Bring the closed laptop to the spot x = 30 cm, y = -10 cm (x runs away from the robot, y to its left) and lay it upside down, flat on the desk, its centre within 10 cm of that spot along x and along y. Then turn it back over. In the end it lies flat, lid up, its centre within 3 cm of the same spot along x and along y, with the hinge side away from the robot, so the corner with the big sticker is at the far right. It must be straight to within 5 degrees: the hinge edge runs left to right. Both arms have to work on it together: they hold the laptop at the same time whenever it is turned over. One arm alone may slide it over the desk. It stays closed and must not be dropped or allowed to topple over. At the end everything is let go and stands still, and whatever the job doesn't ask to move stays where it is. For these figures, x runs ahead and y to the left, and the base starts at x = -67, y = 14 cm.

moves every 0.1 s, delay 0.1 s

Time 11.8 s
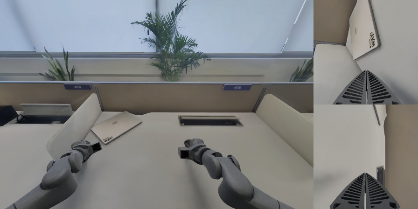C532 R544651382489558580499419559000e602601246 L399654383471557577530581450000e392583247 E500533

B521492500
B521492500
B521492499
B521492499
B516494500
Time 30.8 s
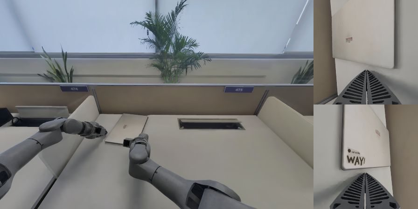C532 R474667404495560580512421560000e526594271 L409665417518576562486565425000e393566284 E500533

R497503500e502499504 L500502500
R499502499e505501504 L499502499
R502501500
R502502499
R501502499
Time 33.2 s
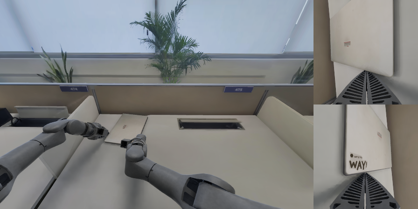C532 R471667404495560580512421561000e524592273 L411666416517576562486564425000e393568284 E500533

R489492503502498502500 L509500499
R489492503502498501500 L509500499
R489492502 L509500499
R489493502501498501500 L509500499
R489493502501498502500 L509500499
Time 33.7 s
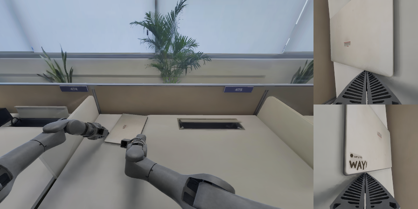C532 R471667404495561579512421561000e525593272 L411666416517576562486564425000e393568283 E500533

R489493500502498502500 L509501495
R489493497502498502500 L509502491
R490494493501497501500 L509503488499501499500
R490494491501497501500 L509503486
R490495491501498501500 L509504484
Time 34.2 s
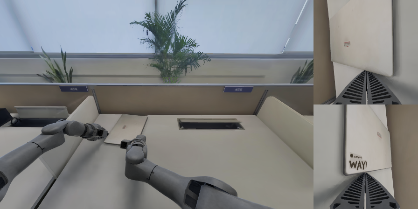C532 R471667401494560579512421561000e527595271 L411666413516576562485564425000e391568280 E500533

R490496490501498501500 L509504484499501498500
R490496488501497502500e512508498 L508504483
R490497487500497502500e514508498 L509505482499500498500
R492497489500497501500 L510505481
R492497488500497501500 L510505480
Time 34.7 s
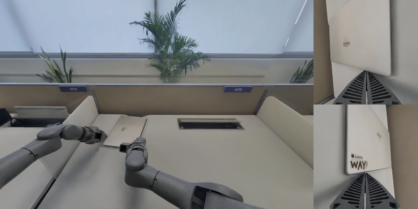C532 R471666396493560580511421561000e531598269 L411666406516576563487565425000e388568274 E500533

R491497491 L510505485
R492497491 L510504486499500498500
R492498489501497501500 L511504484
R492498490501497501500 L511504485
R492498490500497501500 L511504485
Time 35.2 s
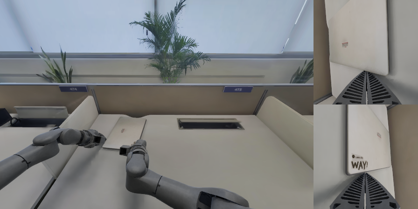C532 R472666392492560580510421560000e535601267 L411667401515576563487565425000e385568269 E500533

R492498488500497501500 L511504483499500498500
R492498489500497501500 L511504483
R493499488500497501500 L512504483
R493499487500497501500 L513504482499500498500
R493499487499497501500 L513504482
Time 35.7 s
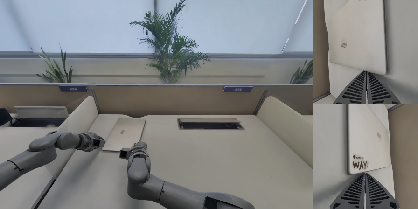C532 R472666388490560580509421560000e539603265 L411667395514576563489565424000e383567264 E500533

R493499487499496501500 L513504482500500497500
R494499486500496501500e506507486 L513504481
R494500486500497501500e504507484 L514504480
R494502489 L511504486
R494501490499497501500 L511504486499500498500
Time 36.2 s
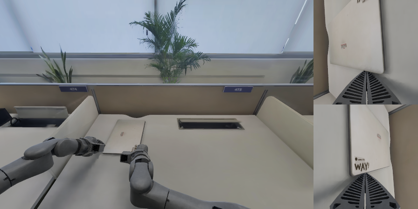C532 R473665383488559580507421560000e543606261 L413667388513575564491565425000e381565258 E500533

R495501487499496501500 L512503483500499498500
R496502485499496501500 L513504481
R496502485499497501500e506505486 L513504480499499498500
R496501485499497500500e504505485 L513504480
R496502485499496501500 L513504481500500498500
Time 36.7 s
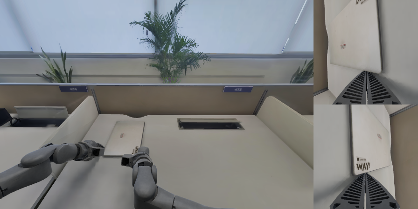C532 R475665378487560579505421561000e547607258 L415667382512575565493566425000e380564254 E500533

R496502486499496501500 L513503481500499498500
R497502486499496501500 L514504480
R497502485499496500500 L514504481500500498500
R497502485499496500500e507503487 L514503481500499497500e500504486
R497502485499496501500e507503486 L514503481e500505485
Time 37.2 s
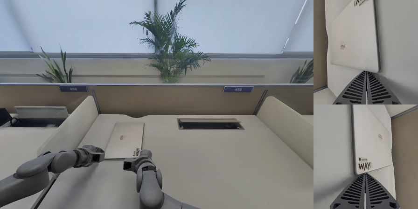C532 R477665373484560578503421561000e553609253 L417667374510574567497568426000e379563248 E500533

R496503485499496501500 L514504481500500498500
R497502485499496500500 L514504482500499498500
R498502485499496500500 L515503481
R498502486499496501500 L515502482500500498500
R498503486499496501500 L515502483501499498500
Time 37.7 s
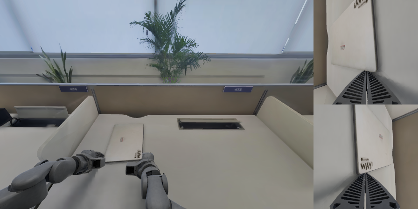C532 R480665369481560578501421561000e557610249 L419667367509573568499568427000e379563243 E500533

R498503485499496500500e509502488 L514502483
R498503485498496500500e508502488 L514502484500499498500
R498503485498496501500 L514501484
R499503485499496501500 L515500484501499499500
R499503486499496500500 L515500485
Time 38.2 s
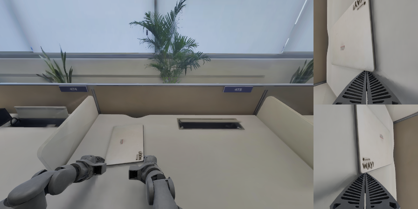C532 R482665364479560577499421561000e562611245 L422667361506571570502570428000e379564238 E500533

R500503486499496500500 L515501485501499498500
R500503485498495500500 L516501485501499498500
R499503486498495500500 L515500486501499498500
R499503486499496500500 L515500486501499498500
R500503485499496500500 L515500485501499498500
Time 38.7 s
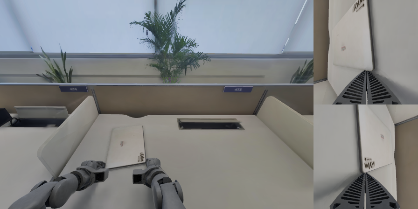C532 R486665360476561576496421562000e569610243 L425666354504569572505572431000e380566234 E500533

R499503486499496500500 L515501486500499498500
R500503486499496500500 L515501485500499498500
R502500489499496501500 L514501485501498499500
R504500491500497501500 L512502486
R506498495501497500500 L513502486500498498500
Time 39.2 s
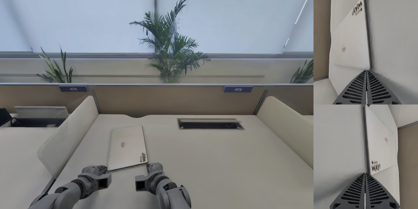C532 R487667354472562573493423563000e575610240 L429665349502568573508573432000e381568231 E500533

R506497494501497500500 L513502485501498498500
R506497495 L513502486
R506497495500498500500 L512502486500499499500
R505497496500497500500 L510502488500498500500
R505498496501497500500 L507500491501497500500
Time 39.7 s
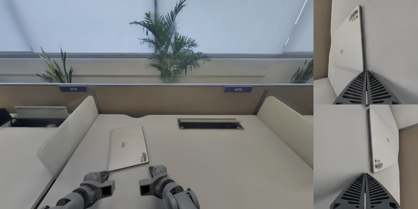C532 R490667350470563572490423563000e581608238 L434666342500568574510573433000e383571228 E500533

R504498497 L505498495
R503497498501498501500 L505498496502499499500
R503497498 L505499495
R503497499 L506501492500499500500
R502497499500499500500 L505500494500498500500
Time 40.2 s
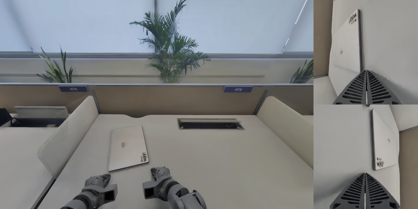C532 R493667348468563571488423563000e585607236 L436666339499566575512574434000e384574226 E500533

R502497499 L504500496
R501497499501498500500 L504500497
R500497500 L503500497
R501497502 L501500498501499500500
R502497503 L499500499
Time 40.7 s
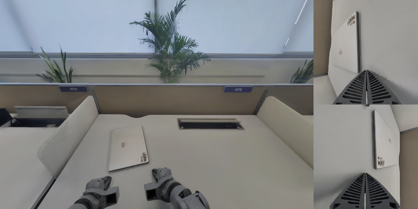C532 R494667347467563570487423563000e587606236 L438666337498566575513575435000e385575225 E500533

R503496504 L498501499
R503496504 L497501499
R502496504 L498502499
R501496504 L499502499
R501496504 L499502499500499500500
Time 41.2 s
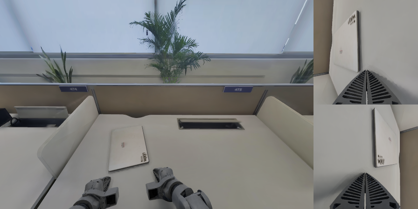C532 R496667347467563570487423563000e588605236 L437666337497566575513575435000e385575224 E500533

R501495504502501500500 L499502499
R501495504 L498501500
R500497503 L497501500
R500498503 L497501500
R501498503 L497501500500500501500
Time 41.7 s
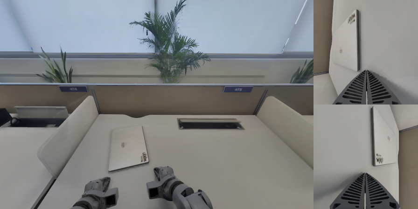C532 R496666348468563571487423562000e588605236 L436666336496565576514575436000e386576224 E500533

R501497504 L498501501
R502496505 L498501501
R501496505 L497502500
R500495505 L497502500
R498494504 L498502500
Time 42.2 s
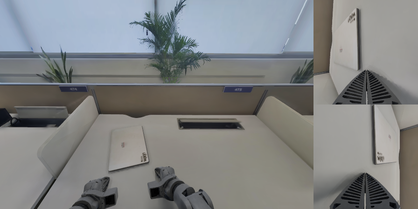C532 R498667348469563571487423563000e589605236 L435666337496565576513575436000e385575224 E500533

R498494504
R498494504
R498495504
R498496503
R499497502
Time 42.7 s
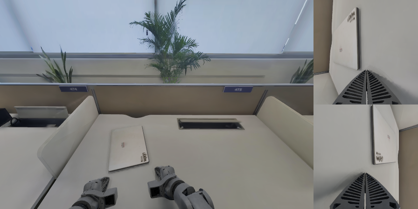C532 R497666349468562571487423562000e589605236 L435666337496565576513575436000e385575224 E500533

R500498502
hold
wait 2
R502495501
R504490502
R509482502
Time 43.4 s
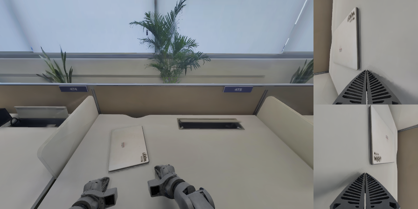C532 R498664350467562572487422561000e590605237 L435666337496565576513575436000e385575224 E500533

R514476504
R514481504
R511489503
R507496500
R504500500
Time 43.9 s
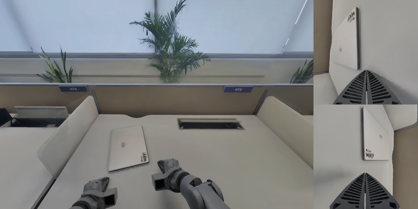C532 R502655351467561572487422561000e594603238 L435666337496565576513575436000e385575224 E500533

R503502499
R502502499
R502502499
R502502499
hold
hold
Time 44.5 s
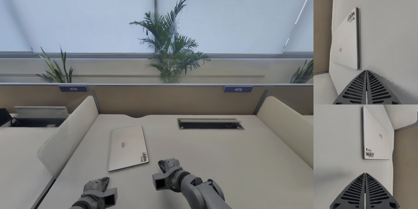C532 R502656351468562572487422562000e594603239 L435666337496565576513575436000e385574224 E500533

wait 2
R498502505500501500500 L495500501
R496504510 L490500501
R493506519501500499500 L482497509500499500500
R489507526 L476494517501498500500
R483507536 L479493533
R480506543 L485495545501500500500
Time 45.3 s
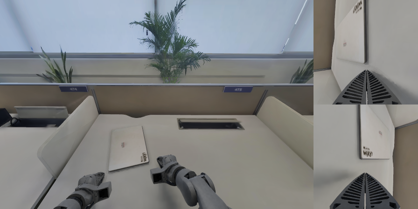C532 R499660361469563572487423562000e587605245 L426665344494565576515576436000e384572226 E500533

R480504547501499500500 L487493554
R479505547 L489495553
R481506539 L495499542
R483508529501499501500 L498500534500500500500
R487509516 L502504519
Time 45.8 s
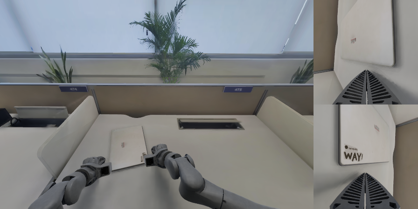C532 R491665380469563571486423562000e576607257 L422665365494564576514576437000e384576237 E500533

R490508509 L504504511
R494505503 L504504503
R496501500 L502500502
R497500500
R497500500
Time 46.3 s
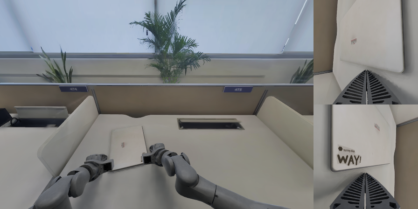C532 R489666383469562572486422561000e573607259 L423666368494564576514576437000e385578240 E500533

R497500499
R497501499
R498501499
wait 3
R498500499 L503500501
R495500498 L506499502
R493500496 L507498501
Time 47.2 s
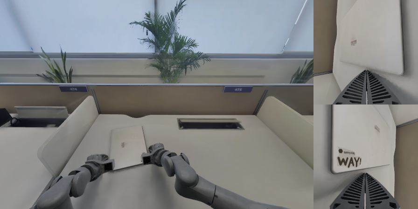C532 R487667382467562571486422561000e572607259 L424666368495565576514576436000e386578241 E500533

R494499496500500500500 L508498501500500499500
R495500496499499501500 L508498500
R493500494 L508498499500501499500
R491500492 L510498499
R490500491499498501500 L512498499500502498500
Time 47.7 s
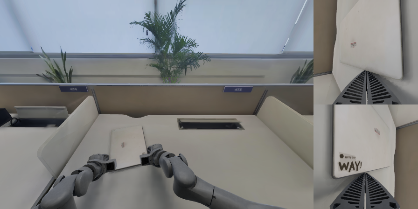C532 R486667381468562572487422561000e572607259 L426666368494565576514576436000e386579241 E500533

R490500491499497501500 L511498499500502498500
R490500492 L511498500
R490500493 L511498500
R490500493 L511498500
R490500492 L511498500
R490500492 L511498500
R490500493 L511498500
R490500493 L511498500
R489501489 L512500497500502498500
R488502486498497501500 L514501494500503498500
R490502482498497501500 L516501490500503498500
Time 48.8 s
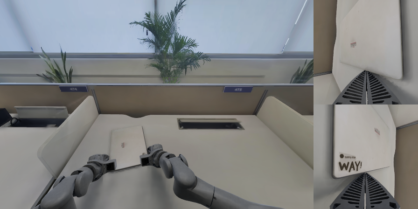C532 R486666380467562571486422561000e572607258 L426666367494565576514576437000e386579241 E500533

R491502479498497501500 L517501487499502498500
R492503477498497501500 L518501484499502497500
R492503476498497501500 L518501484499502497500
R493503476499497501500 L519502483499503498500
R493503475498497501500 L519501483500503498500
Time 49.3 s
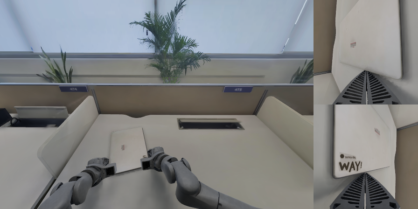C532 R487666375467562571486422561000e575608255 L427666361494565576515576436000e386579237 E500533

R492503479498497501500 L517501487500502498500
R492503479498497501500 L517501487499502497500
R492503477498497501500 L518501485499502497500
R492503478498497501500 L518501486500502498500
R493503478498497501500 L518500486
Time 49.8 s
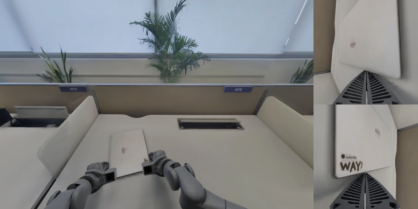C532 R489667370466562571486422561000e579608251 L429666355494565576515576437000e386578234 E500533

R494503476498497501500 L520500485500502497500
R493503478498497501500 L519500487499502497500
R493503479498497501500 L519500487500502497500
R494503477498496501500 L520500485500502497500
R493504478498496501500 L519500486
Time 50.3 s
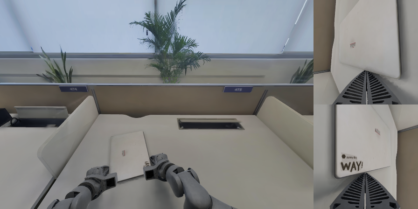C532 R491667364466562571485422561000e582607248 L431666350494565576516576437000e386579231 E500533

R493504478498497501500 L519500487
R494503477498496501500 L519500485500501498500
R493503479498496501500 L519500487
R494504479498497501500 L519500488500501497500
R494503477498497501500 L520499486500501497500
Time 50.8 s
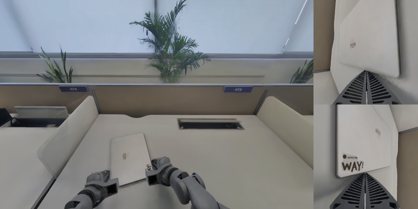C532 R493667360465562570484422561000e586606244 L434666344493564576517576437000e387579228 E500533

R494503478498496501500 L519499487500502497500
R494503479498496501500 L519499488500502497500
R495503479498496501500 L520499487500502497500
R494503480498497501500 L519499488
R496501487498498501500 L514500491500501498500
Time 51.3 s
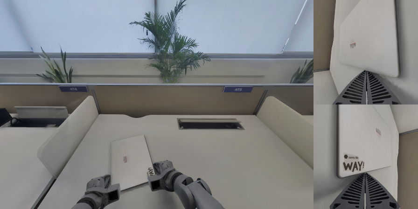C532 R496667355464562570483422560000e590605241 L436666339493564576518576438000e388580225 E500533

R499500492 L509500493
R502499497499499500500 L505500496500500499500
R505497501500500499500 L501501497
R506497503 L498501498
R507493504 L499501498
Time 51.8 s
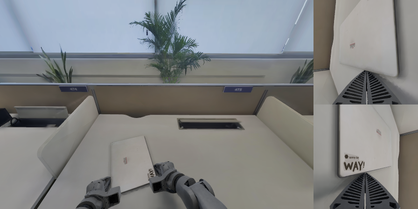C532 R497667354463563569482423561000e592604241 L437666337493564576519576438000e389580223 E500533

R507491505 L499500497e503501494
R506490504 L499499497e503502494
R506491504 L499500497500499501500
R506491504501501500500 L499500498
R506492504 L498499499
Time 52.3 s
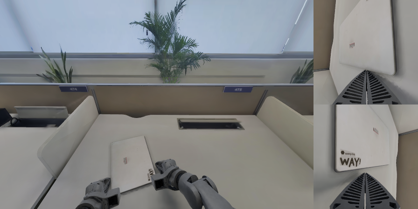C532 R499663355463562569482423561000e594603241 L437666336493564576518576438000e389580221 E500533

R505495504 L497499499
R506495503 L498499499
R506494503 L498498500
R506494504 L498498500
R506495503 L498497500
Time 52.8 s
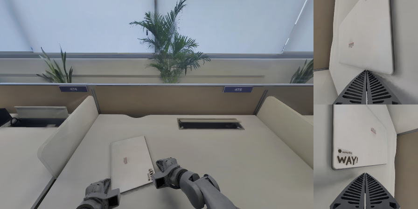C532 R500661355463562569482422560000e595602241 L437667335493564576518576438000e389580221 E500533

R506495504 L498498500
R505496503 L499499499
R505496503
R505495503 L500499499
R505496503
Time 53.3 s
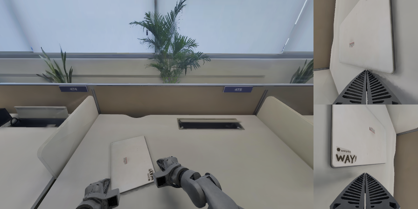C532 R500659355463562569482422560000e596602242 L436666335492564576518576438000e389580221 E500533

R505496503
R505496503 L499500499e501499494
R504496503 Le501499494
R504497503 L502501498
R505496504
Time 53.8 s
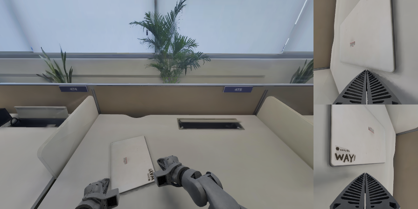C532 R501658356463562569482422560000e596601242 L436666335492564576518576438000e389579220 E500533

R505496503
R505496503
R505497503 L500500499
R505497503
R504497503
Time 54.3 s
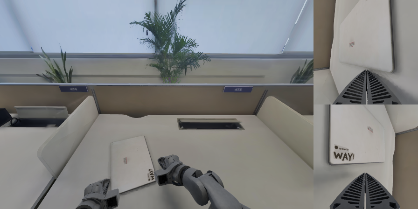C532 R502657356463562569482422560000e597601242 L436666334492564576518576438000e389579220 E500533

R503497502
R503498502
R503498502
R503498503
R503498503
R503498502
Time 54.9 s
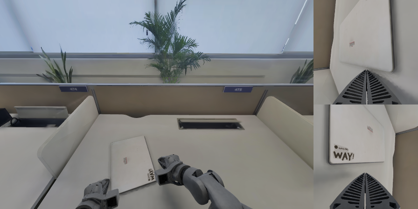C532 R502657356463562569482422560000e597601242 L436666334492564576518576438000e389579219 E500533

hold
hold
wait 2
R500501499 L503501497501501499500
R501501498 L506503495
R509501496500502500500 L509506492500500498500
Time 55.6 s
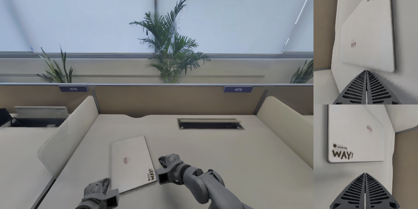C532 R503657356464562569482422560000e598600242 L437665334493563577518577439000e390580218 E500533

R517501494500503499500 L511503495
R520500493500503499500 L512502496501499498500
R521499494501503500500 L514502497501498498500
R521499494501503500500 L515502497500499497500
R521501492500503500500 L515502497500499497500
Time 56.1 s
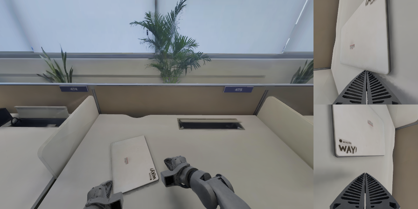C532 R512656353468562571485422561000e602598237 L441666332493562578522578441000e393583217 E500533

R521501493501503500500 L515502497501499498500
R521501492501503500500 L516502497501499498500
R521501491500504499500 L514502498501498498500
R521501492500504499500 L514502498
R521500493501503500500 L514502498501499498500
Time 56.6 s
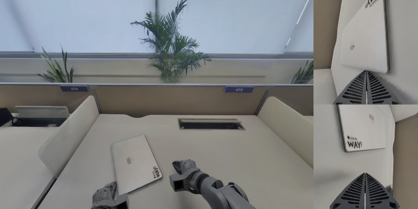C532 R523656350473562574488422561000e608593232 L447666331492560579525578443000e398588215 E500533

R521500493501503500500 L514501498501499498500e514509492
R521501492500503499500 L515502498501499497500e515509491
R521501492500503500500 L516502498501499497500
R521501492501503500500 L516502498
R521502491501503499500 L516502499500499498500
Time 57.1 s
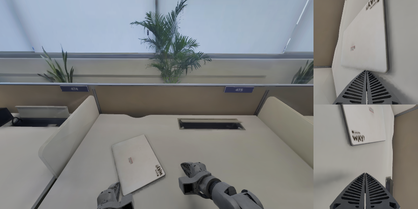C532 R534656347478561576491421561000e613587227 L452666331491559581528579446000e403592212 E500533

R520501491500503499500 L514502499501498498500e516509494
R520500492500503500500 L515501499e517508492
R521501492500503500500 L517501499501500498500
R521502491500503499500 L517502499501499498500
R521501491501504499500 L516502499
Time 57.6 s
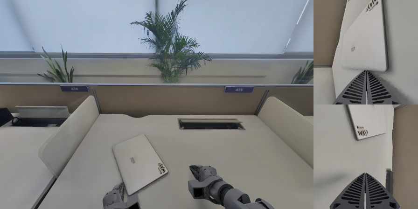C532 R545656344483561578494421561000e617581223 L456666331489557581531580448000e410595210 E500533

R521501491501504500500 L516502499501499498500
R520502491500503500500 L515501500501499498500e515505494
R520502490500503499500 L516501500501499498500
R520502490500503499500e504489486 L517501500501499497500
R520502490500503499500e503489485 L516502499
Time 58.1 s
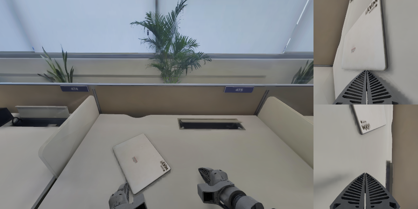C532 R556654342489559580497419559000e621574220 L461666331487555582535580451000e417598209 E500533

R518506486499503500500 L517502500501500498500
R519506487 L517502501502499498500
R519504489499502500500 L517501501e518505495
R518506487499503499500e499491483 L518502501501500498500
R519504489500503499500e496494480 L517502500501500498500
